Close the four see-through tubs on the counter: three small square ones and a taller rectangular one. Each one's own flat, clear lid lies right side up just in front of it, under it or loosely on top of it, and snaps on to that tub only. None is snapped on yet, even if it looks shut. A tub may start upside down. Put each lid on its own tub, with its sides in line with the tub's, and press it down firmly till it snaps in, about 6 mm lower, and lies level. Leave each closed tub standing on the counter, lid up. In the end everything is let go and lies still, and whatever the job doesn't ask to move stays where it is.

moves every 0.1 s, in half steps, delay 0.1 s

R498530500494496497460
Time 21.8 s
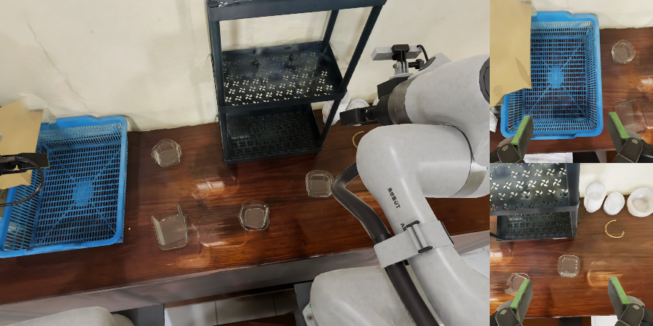C563 R565645350491587548599503514091e570604200 L385651325495589546599498515091e423603180

R496560501488494496460
R491604503481488493460
R489634506475482490460
R488654510472480487461
R490662513470478487471
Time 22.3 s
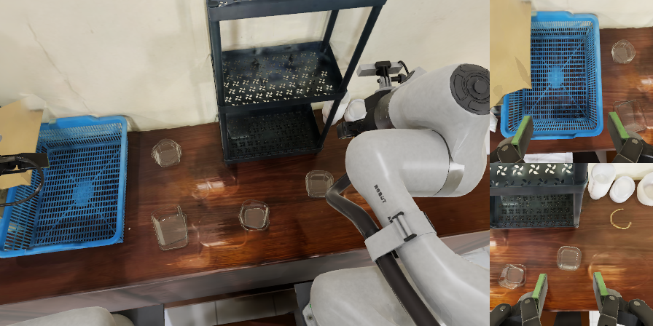C563 R563660349492592539598502518055e570600204 L385651325495589546599498515091e423603180

R490664513469478489480
R492664513467478489490
R492664515467478489500
R493664515467476489500
R493666517469478489500
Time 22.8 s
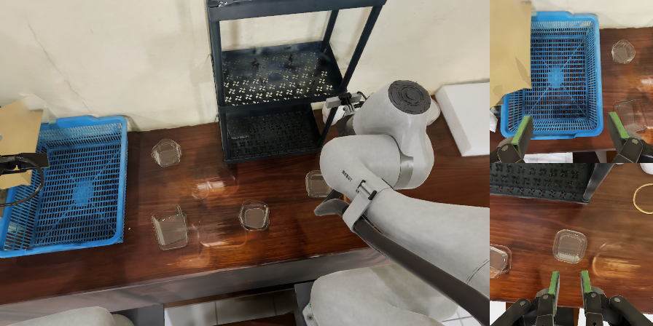C563 R560690348495598519596500529031e571586225 L385651325495589546599498515091e423603180

R495668517469478489500
R499654518473482490500
R501640520479484491500
R504610523487488494500
R506586523492492497500
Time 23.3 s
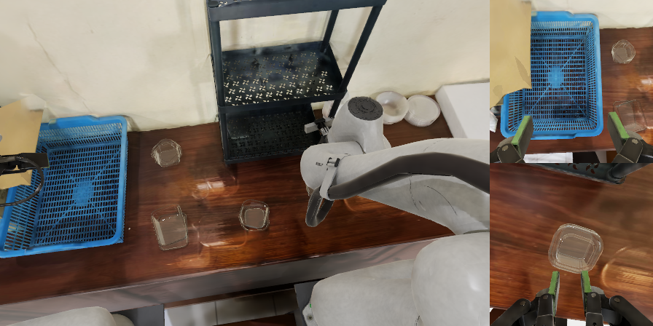C563 R558718348499600502592500539031e567577256 L385651325495589546599498515091e423603180

R507556521496496497500
R505534521
R503516519
R501504516
R500498514
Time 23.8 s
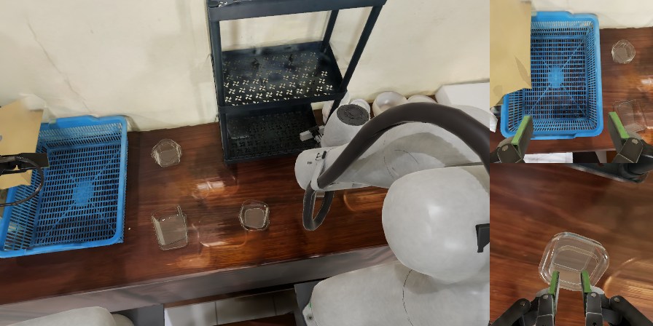C563 R559728349501600499592499540031e564577272 L385651325495589546599498515091e423603180

R500496512
R500496512
R500496512
R500496510
R501498506
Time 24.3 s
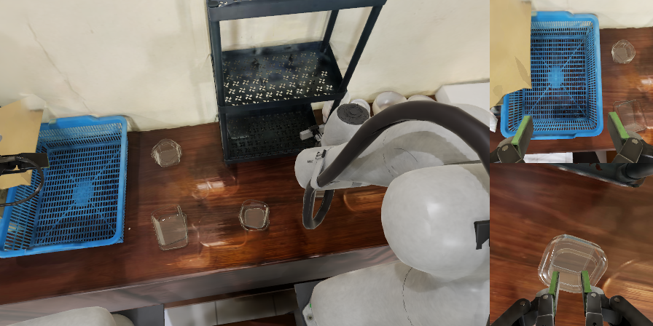C563 R559728350501600500591499540031e564578272 L385651325495589546599498515091e423603180

hold
hold
hold
hold
R500508500
R500516500
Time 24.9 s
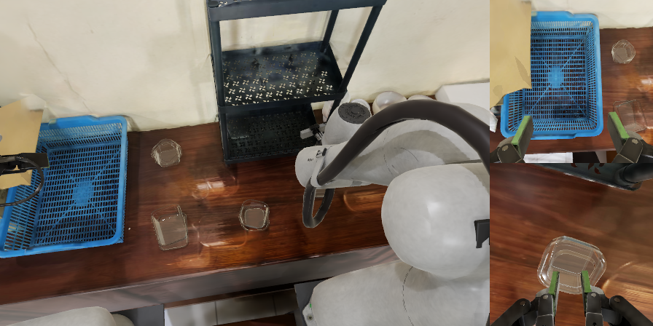C563 R559728351501600500591500541031e564578273 L385651325495589546599498515091e423603180

R500524498
R500528498
R500530498
R500530498
R500528498
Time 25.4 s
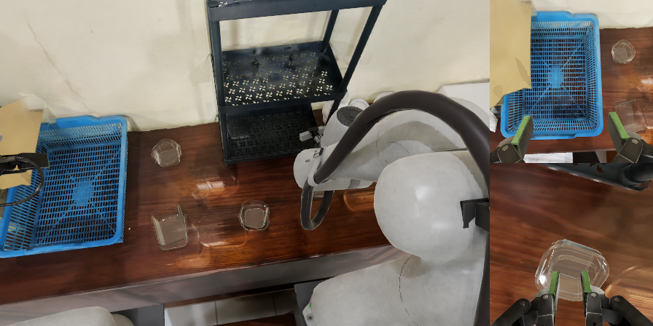C563 R559732351500600500591500541031e563578277 L385651325495589546599498515091e423603180

R500528498
R500530498
R501536496
R501544494
R501546492
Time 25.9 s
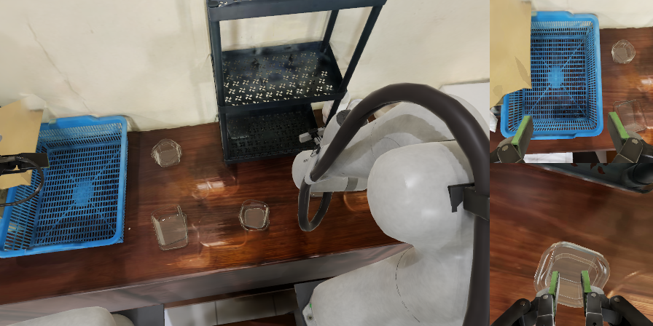C563 R558734351500600501591500540031e562579280 L385651325495589546599498515091e423603180

R500500500500500500500
R500500500
hold
R501502496
R501502494
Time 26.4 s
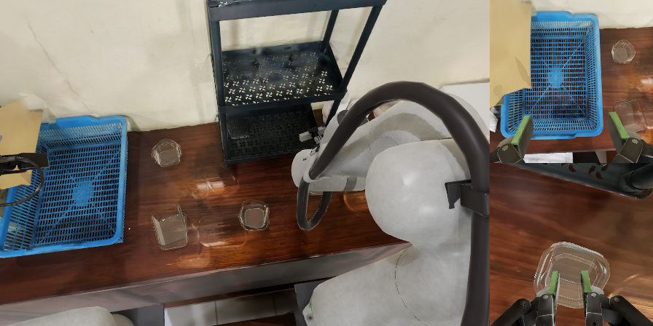C563 R558734352499600502591500540031e562579281 L385651325495589546599498515091e423603180

R497474493498500500514
R493444493498500500514
R451422478498500502512
R412406466
R371420449497504504500
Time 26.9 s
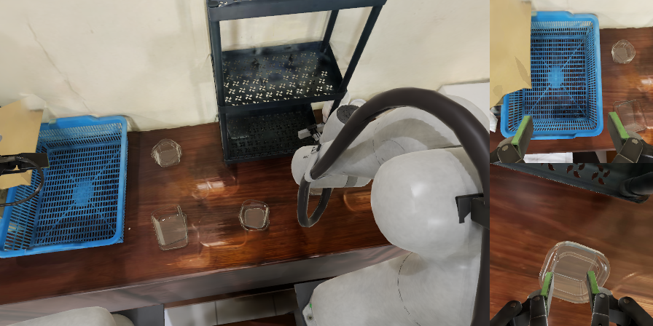C563 R556730353498600501591501541045e562578277 L385651325495589546599498515091e423603180

R350440437497504504500
R346462426495506503500
R348478425493508503500
R350484427493508503500
R353486432493508503500
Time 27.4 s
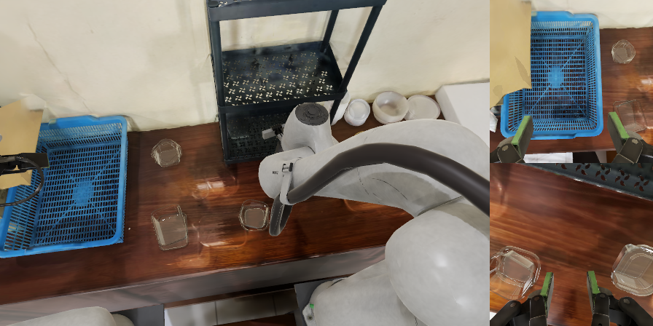C563 R526721345495600500591505542045e561577265 L385651325495589546599498515091e423603180

R352484436494508501500
R351484442494508501500
R349486443494508501500
R347490445492508501500
R347494445492508501500
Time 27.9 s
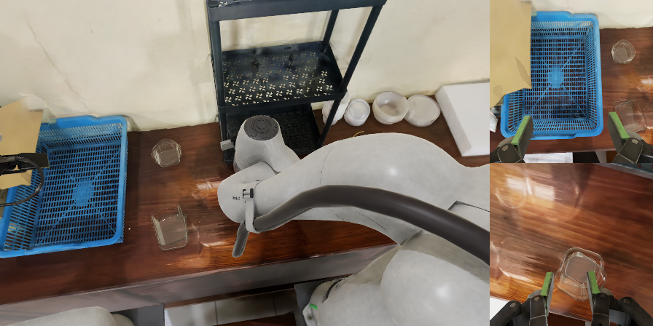C563 R497718334491600499591509541045e557577265 L385651325495589546599498515091e423603180

R345496446490510500500
R345498446490510500500
R342502448490508500500
R362518453490508500500
R379534460492508499500
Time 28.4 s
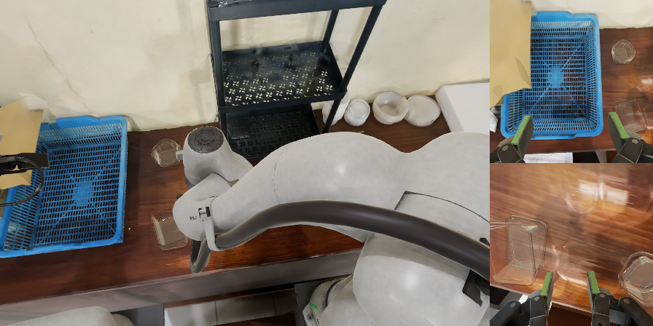C563 R468716324487599497591513539045e547579270 L385651325495589546599498515091e423603180

R421550475494508497500
R453558488496506497500
R478550496498506498500
R492538501
R496518501
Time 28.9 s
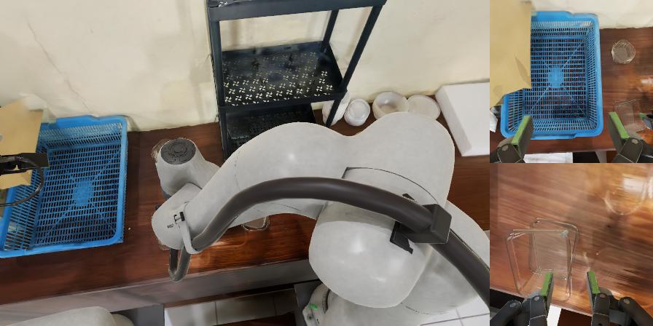C563 R455725320486599493591515538045e538583279 L385651325495589546599498515091e423603180

R498504502
hold
R500496500
R500496500
hold
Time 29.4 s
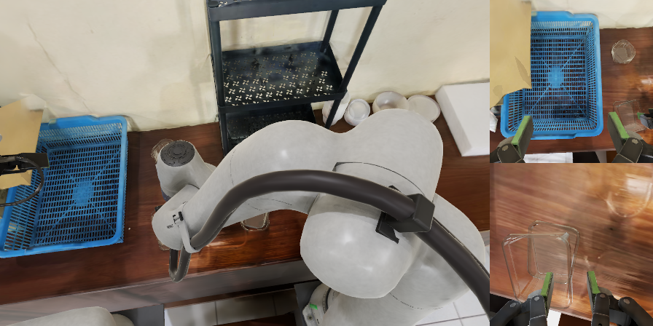C563 R454727320487599494592515537045e536584281 L385651325495589546599498515091e423603180

hold
hold
hold
R504498501
hold
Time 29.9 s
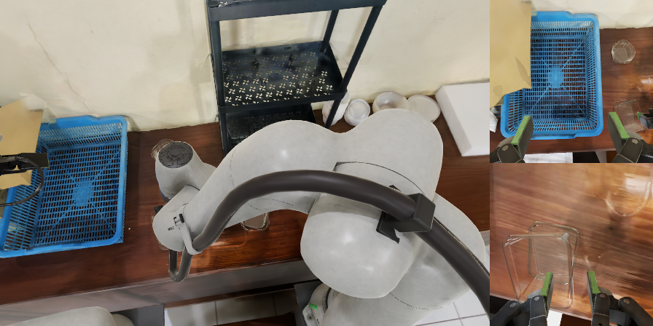C563 R454726320487599494592514536045e536584281 L385651325495589546599498515091e423603180

hold
hold
hold
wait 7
R499516496500496500500
R493534495
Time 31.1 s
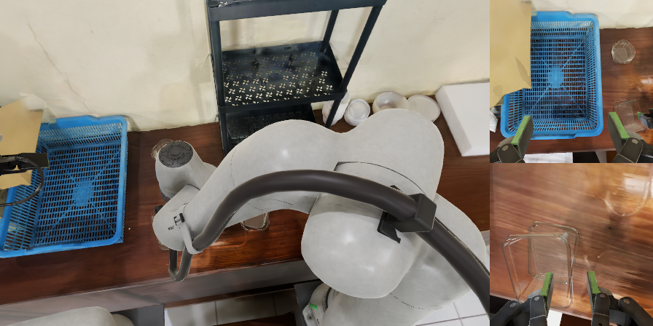C563 R454726320487599494592514536045e536584281 L385651325495589546599498515091e423603180

R489552492500494500500
R483566491500494500500
R483556493
R485542495
R484526501499500504460
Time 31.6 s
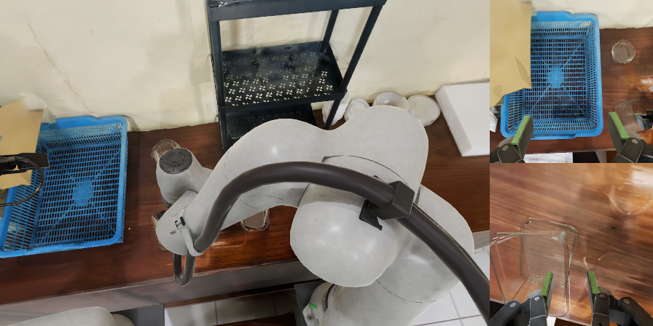C563 R455732318489599493591513539045e534585284 L385651325495589546599498515091e423603180

R483516505501500504460
R481512505501500504460
R483512505501500504467
R483512505501500504477
R485512504502500502487
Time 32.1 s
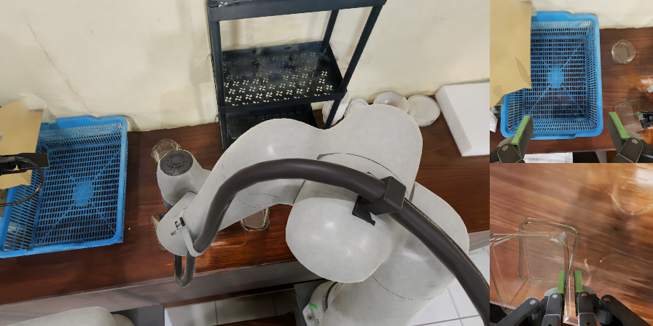C563 R455733318489599493591513539009e533586285 L385651325495589546599498515091e423603180

R489510502
R494510501
R498510502
R502510500
R502510500
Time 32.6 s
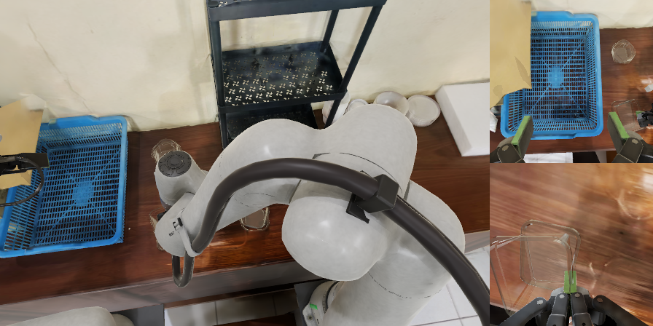C563 R453734318487599494591514539002e532587285 L385651325495589546599498515091e423603180

R504510501
R504510501
R504510501
R504510501
R504510499
R504508499
R504508499
R504510499
R504510499
R504508499
R504508499
R507484507498502498499
R507460517498504498499
R519450560498512498499
R528444600498522498499
R539454634498528498499
R543466647496530497499
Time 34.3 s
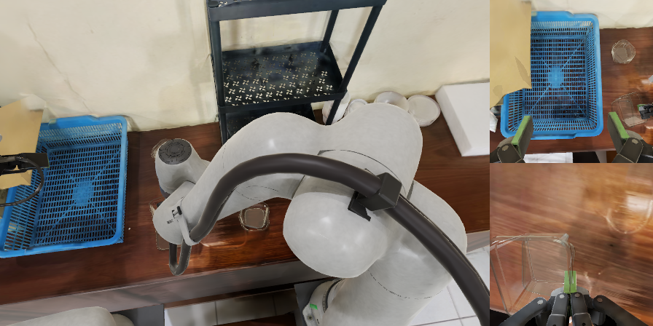C563 R453730328487599496593514534002e533587286 L385651325495589546599498515091e423603180

R540490630496528497499
R531510610494522497499
R517532570494514499499
R507542542494508499499
R501536518496504499499
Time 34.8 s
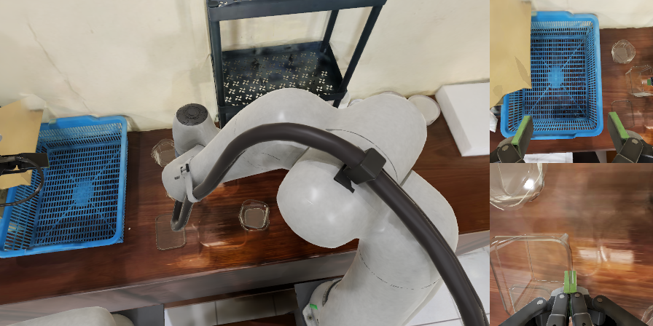C563 R459730350486599498597514519002e534589293 L385651325495589546599498515091e423603180

R499526508
R499512506
R501502504
R504504501
R504502501
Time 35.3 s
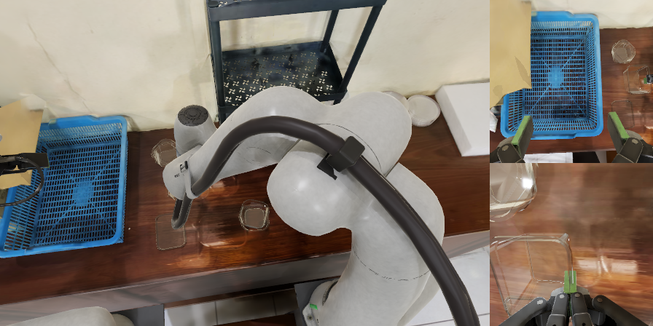C563 R459734352487599497597514518002e531592297 L385651325495589546599498515091e423603180

R504502501
R504502501
R504502501
R504502501
R504502501
R504502501
R504502501498500500537
R504502501498500500537
R504502501498500500535
R500498502500500500526
R496490501500500500517
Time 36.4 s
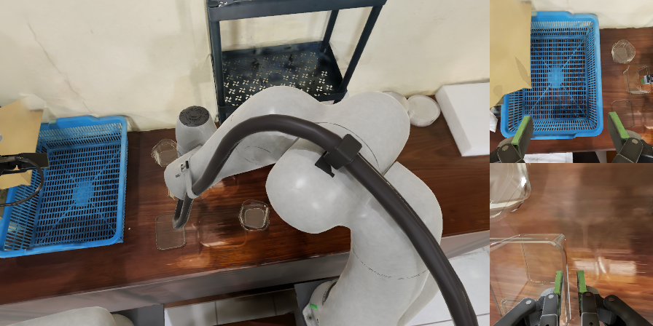C563 R460736351487599496598513517026e531593297 L385651325495589546599498515091e423603180

R494488501502498500508
R496490499
R499492496
R501494494
R501494494
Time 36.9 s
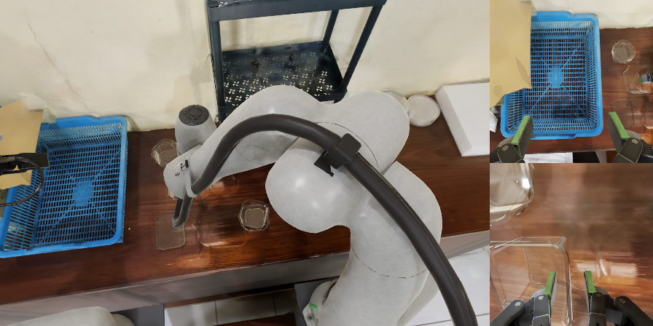C563 R459736352487599497598514517038e531593298 L385651325495589546599498515091e423603180

R503494496
R505494497
R505496497
R511466498
R515436496
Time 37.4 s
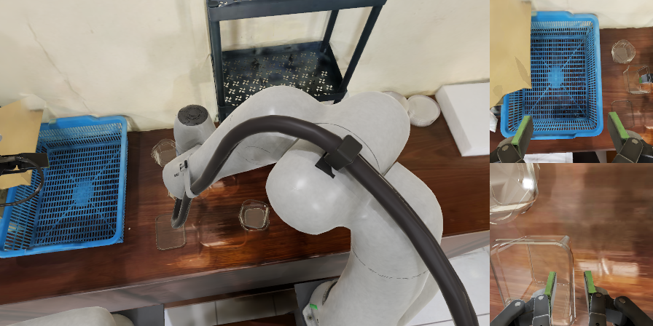C563 R458735352486599497597514518038e531592296 L385651325495589546599498515091e423603180

R502416462499500492500
R489406427500502486500
R466450385503502480540
R448498360504504476540
R439544348504504474540
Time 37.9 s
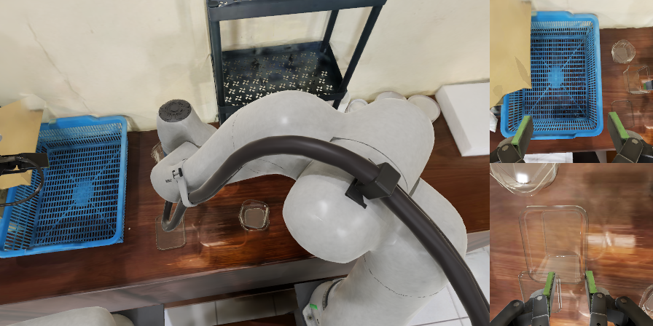C563 R455722342493600497598507520045e534587288 L385651325495589546599498515091e423603180

R437572352504504474540
R444588382504506476532
R448596409503506480524
R459592453500506486515
R470588483499506492506
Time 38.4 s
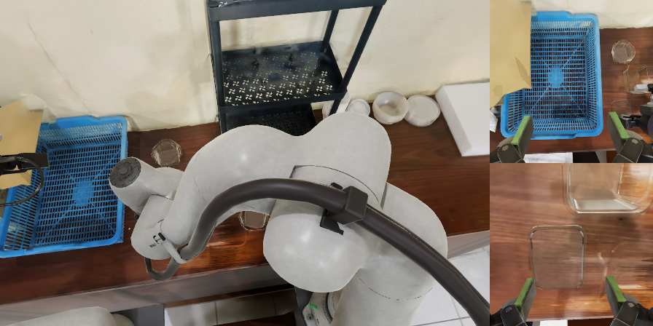C563 R446732315507600500597493521089e525590283 L385651325495589546599498515091e423603180

R481570507501508496500
R484554514502506498500
R482534513502506500500
R480522509
R481516505
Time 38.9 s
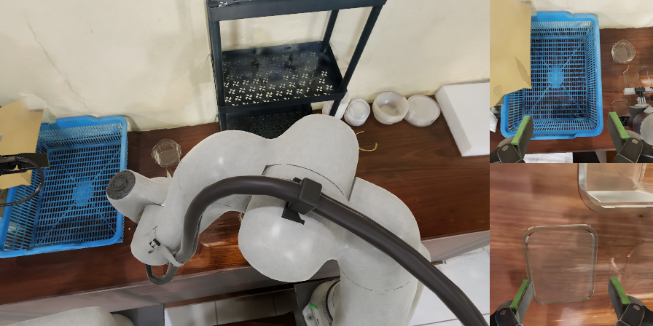C563 R445741314511599499597489521092e518595286 L385651325495589546599498515091e423603180

R483514505
R485516504
R487516504
R489512502
R493508503
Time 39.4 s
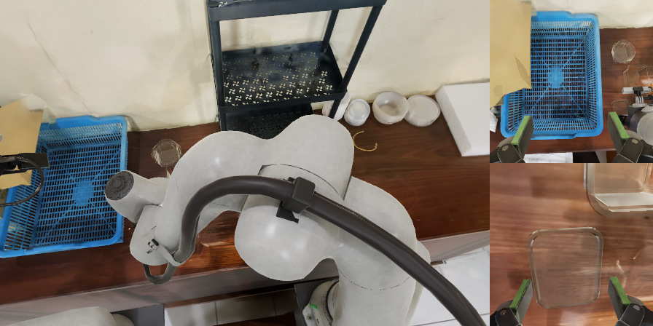C563 R443742314510599500598490519092e517596287 L385651325495589546599498515091e423603180

R498502502
hold
R502496500
R502496498
R502496498
R502496498
R502496498
R502496498
R502496498
R502496498
R502496500
R502496500
R502498498
R504498499
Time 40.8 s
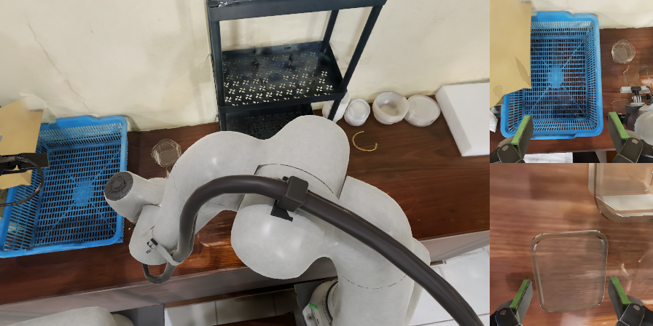C563 R442743314510599500598490518092e516597287 L385651325495589546599498515091e423603180

R504500499
R504500499
R504500499
R498502498
R492504497
R486506496
R485506495
R484510497
R486514500
R487516504
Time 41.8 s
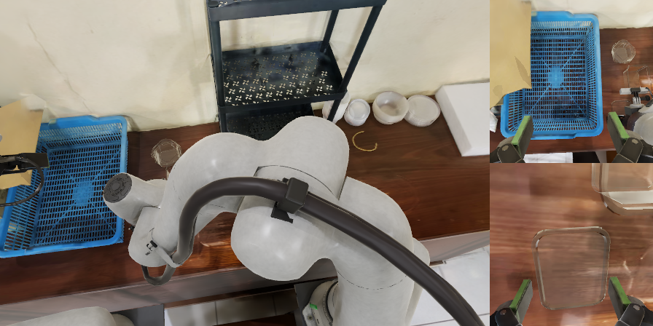C563 R442743313510599500598490519092e516597287 L385651325495589546599498515091e423603180

R487520504
R487524504
R487526504
R485528506
R485528506
R485528508
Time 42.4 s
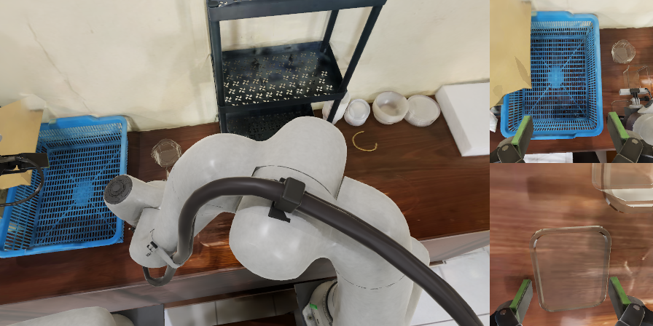C563 R442744313511599500598490519092e515597287 L385651325495589546599498515091e423603180

R483528507
R483528507
R483528507
R483528505
R500500500
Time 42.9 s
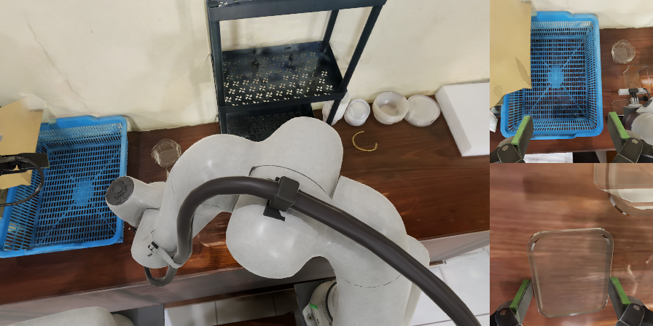C563 R442746313511599500598490519092e514598288 L385651325495589546599498515091e423603180

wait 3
R503500509
R505502517
R516502517
R522502516
R521502509
R521502507
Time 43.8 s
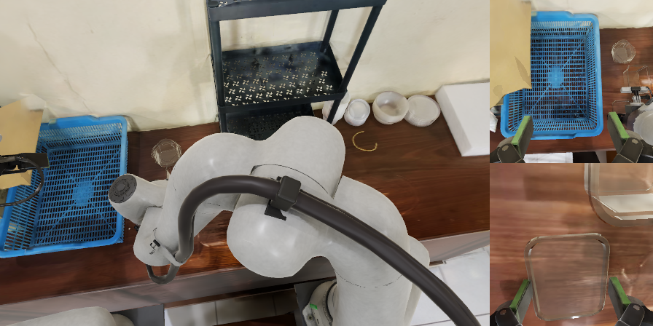C563 R444746315511599500598490518092e515598288 L385651325495589546599498515091e423603180

R521502507
R517504507499498504500
R515506507499496506500
R513506506499496508500
R511506506499496508500
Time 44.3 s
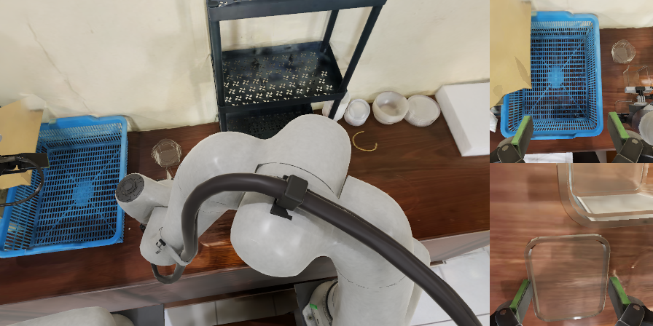C563 R446746315509600500598491516092e516597288 L385651325495589546599498515091e423603180

R511506506496496510500
R510508504496496510500
R508508503496496510500
R504508501494496509500
R500510498495496507500
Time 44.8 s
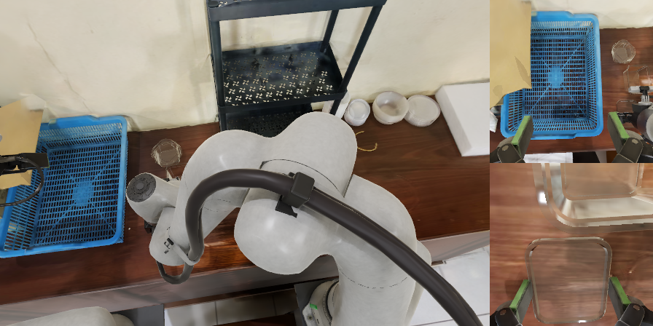C563 R448747316503600501599496516092e518596288 L385651325495589546599498515091e423603180

R499510496495496503500
R499510496496496501479
R499510496496496501479
R501510496494496501481
R500512498494496501481
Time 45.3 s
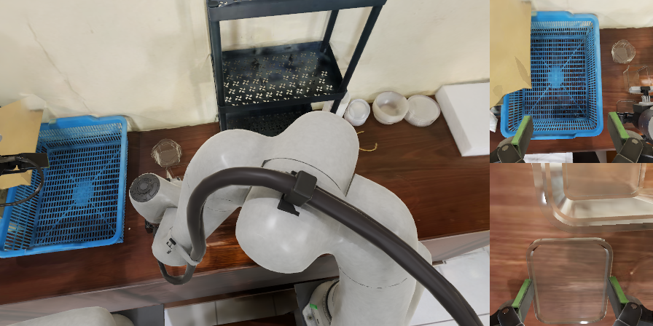C563 R447747316501600501599498517089e518596289 L385651325495589546599498515091e423603180

R500512498494496501481
R498512498
R498512498
R498512498
R498512498
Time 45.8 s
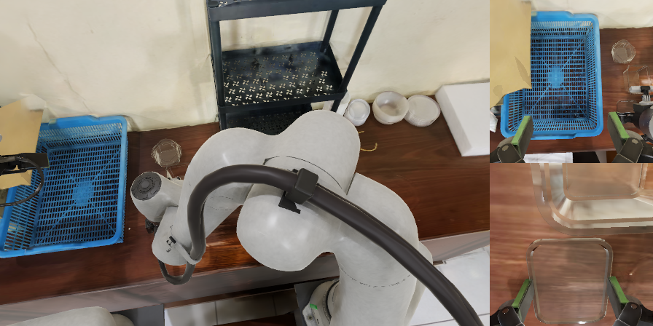C563 R448747316501600500598499518089e519596289 L385651325495589546599498515091e423603180

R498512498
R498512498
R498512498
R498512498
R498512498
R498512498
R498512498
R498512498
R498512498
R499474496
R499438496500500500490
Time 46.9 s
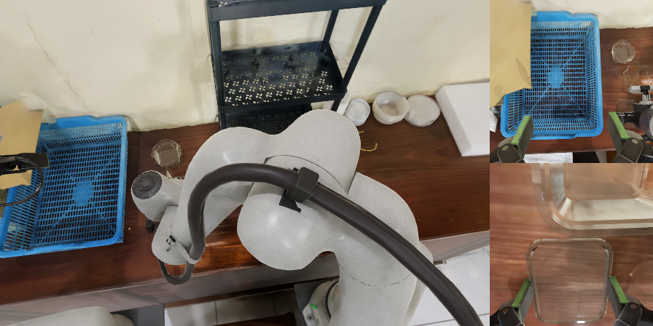C563 R448747316501600499598499518089e519595289 L385651325495589546599498515091e423603180

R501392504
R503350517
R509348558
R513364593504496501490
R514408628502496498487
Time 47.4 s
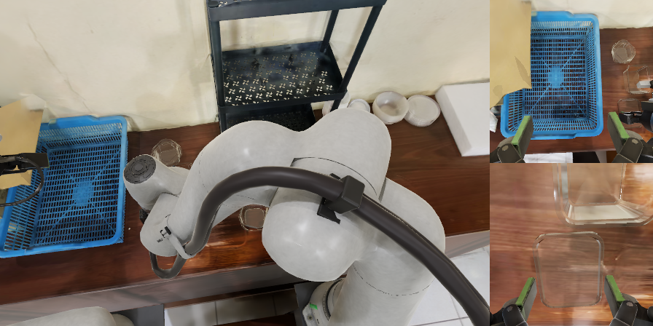C563 R447731320500600499598500519080e526590286 L385651325495589546599498515091e423603180

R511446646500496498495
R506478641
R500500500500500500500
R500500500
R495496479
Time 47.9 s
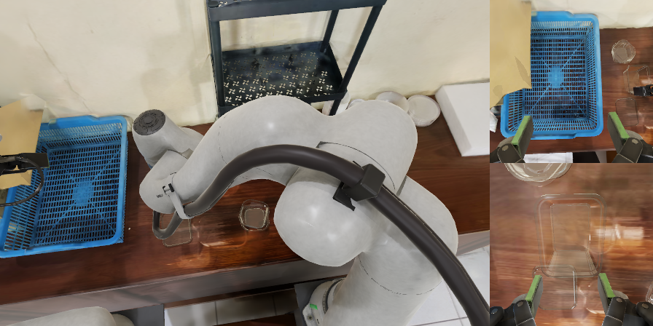C563 R451723340500600500598500520070e531588288 L385651325495589546599498515091e423603180

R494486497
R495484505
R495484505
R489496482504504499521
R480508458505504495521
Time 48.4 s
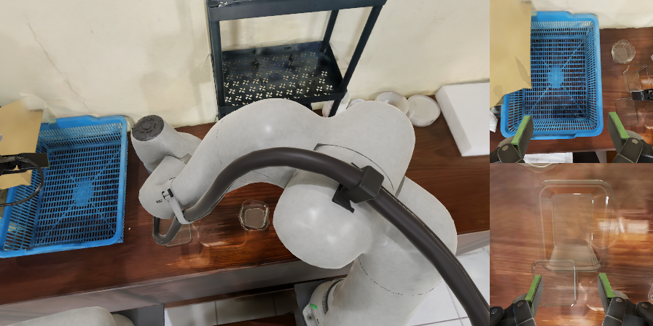C563 R451724337500600499598500521071e530588288 L385651325495589546599498515091e423603180

R470530422506504491519
R464552397507506485509
R465570401507506485500
R471580418504506486500
R478576458506504491500
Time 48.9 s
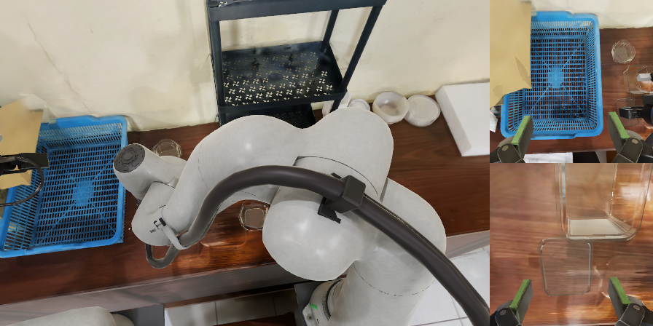C563 R446731321506600500598494520091e525590286 L385651325495589546599498515091e423603180

R484566489505504495500
R486548512507504497500
R487532518506504499500
R485516518506504499500
R484506514506504499500
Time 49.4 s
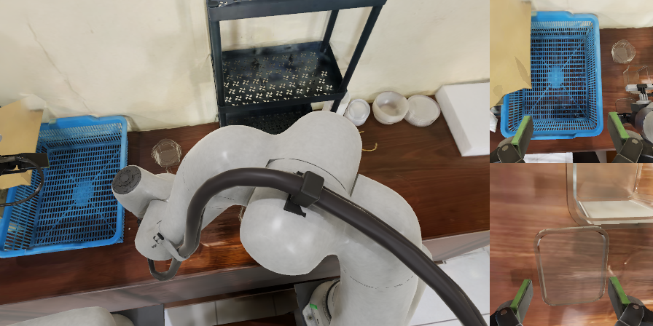C563 R446742316509600499598491520091e519595288 L385651325495589546599498515091e423603180

R484500512508504499500
R486498512508502499500
R488498510506502499500
R488500510506502499500
R491500509
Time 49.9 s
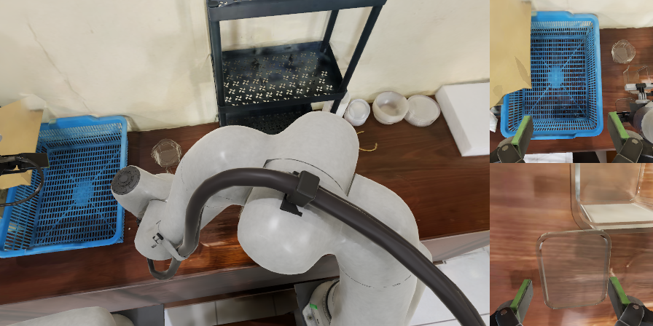C563 R445742317509600500598491519091e518595288 L385651325495589546599498515091e423603180

R493502505
hold
hold
hold
hold
